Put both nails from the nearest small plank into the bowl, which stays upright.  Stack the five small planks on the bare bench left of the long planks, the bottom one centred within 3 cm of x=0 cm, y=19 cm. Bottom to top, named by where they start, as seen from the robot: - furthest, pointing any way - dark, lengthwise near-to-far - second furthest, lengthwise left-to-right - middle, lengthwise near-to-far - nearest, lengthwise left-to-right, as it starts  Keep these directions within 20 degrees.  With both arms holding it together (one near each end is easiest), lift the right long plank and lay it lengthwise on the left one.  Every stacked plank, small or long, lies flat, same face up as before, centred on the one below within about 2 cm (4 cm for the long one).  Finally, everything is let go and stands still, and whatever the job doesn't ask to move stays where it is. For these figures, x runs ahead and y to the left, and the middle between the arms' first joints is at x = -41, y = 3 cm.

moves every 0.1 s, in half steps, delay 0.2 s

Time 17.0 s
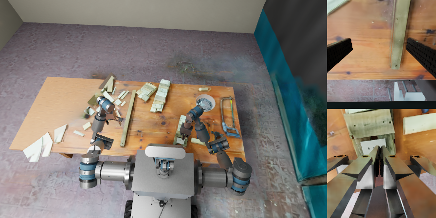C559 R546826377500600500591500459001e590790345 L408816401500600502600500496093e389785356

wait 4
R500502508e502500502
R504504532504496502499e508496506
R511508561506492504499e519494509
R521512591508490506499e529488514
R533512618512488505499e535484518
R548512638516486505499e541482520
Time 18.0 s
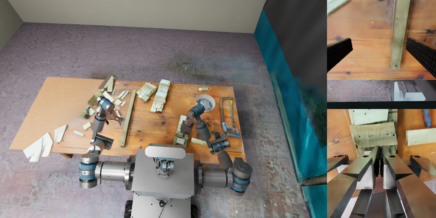C559 R547828386498600502593503465001e593789347 L408816401500600502600500496093e389785356

R567510651520486503499e547478519
R585506657522484501499e549476521
R601502659524484497499e547474519
R615498654524486495499e547472517
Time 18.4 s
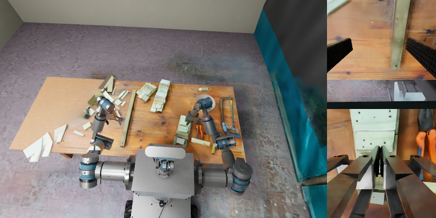C559 R559830416493599515597510478001e601784351 L408816401500600502600500496093e389785356

R622494639524486493499e547472515
R625490623521488489499e543474512
R618490604519490489499e537476510
R601488580515490489499e530480506
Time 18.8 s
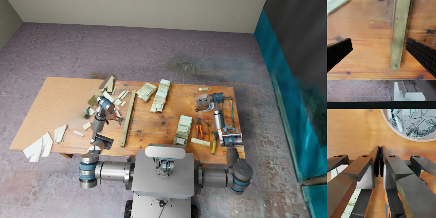C559 R582830447495595531599508492001e611779354 L408816401500600502600500496093e389785356

R579492556512494491499e522484505
R546494533508498496499e514490503
R519498511e504496502
R504498502
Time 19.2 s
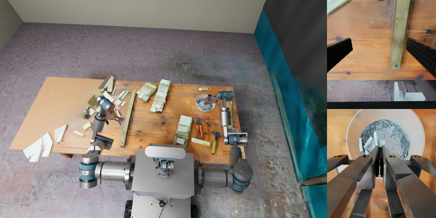C559 R601828462500591541600501498001e616775356 L408816401500600502600500496093e389785356

hold
hold
hold
R500512500
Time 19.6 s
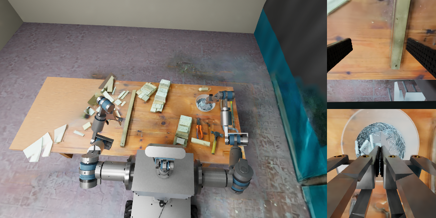C559 R603828463500591541600501498001e617775356 L408816401500600502600500496093e389785356

R500524500
R500528500
R500530500498498500499
R500530498e482512495
R500528500e480514493
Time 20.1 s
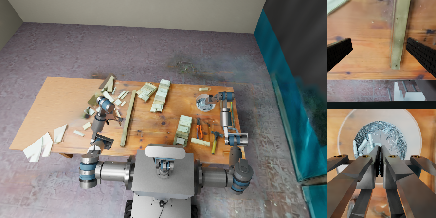C559 R604831464500591542600501498001e617777355 L408816401500600502600500496093e389785356

R498530498
R498524498
R498518500
R500516500
